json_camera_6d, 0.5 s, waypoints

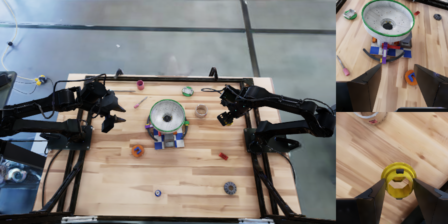R 305 34 1004, -12 41 91, 84 -44 31, 37. L -198 16 884, 72 29 63, 14 83 -55, 46. Camera 1024, 1 -42 -91
{"right": {"position": [0.305, 0.034, 1.004], "rotation": [-0.523, -0.800, 0.292, 0.844, -0.439, 0.308], "gripper": 0.037}, "left": {"position": [-0.198, 0.016, 0.884], "rotation": [0.680, -0.483, -0.552, 0.142, 0.825, -0.547], "gripper": 0.046}}

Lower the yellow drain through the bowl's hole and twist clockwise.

{"right": {"position": [0.240, -0.010, 0.958], "rotation": [-0.398, -0.915, -0.066, 0.650, -0.332, 0.683], "gripper": 0.000}, "left": {"position": [-0.114, -0.020, 0.873], "rotation": [0.264, -0.870, -0.418, 0.384, 0.492, -0.782], "gripper": 0.047}}
